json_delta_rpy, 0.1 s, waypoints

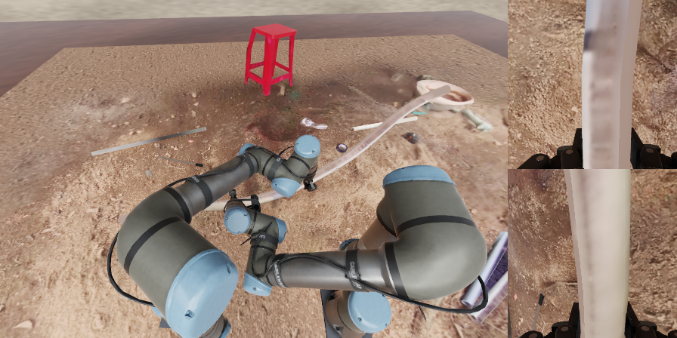R 357 148 216, 62 13 -77, -75 -21 -63, 40. L 439 -148 281, 26 -15 -95, 87 46 17, 43. Camera -97 43 994, 64 3 -76, 6 -100 1

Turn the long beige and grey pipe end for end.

{"right": {"position": {"x": -2.0, "y": 1.1, "z": -9.8}, "rotation": {"roll": 0.2, "pitch": 0.4, "yaw": -0.3}, "grip": 0.00}, "left": {"position": {"x": -6.5, "y": -1.4, "z": -14.8}, "rotation": {"roll": 0.3, "pitch": 0.2, "yaw": -0.4}, "grip": 0.02}}
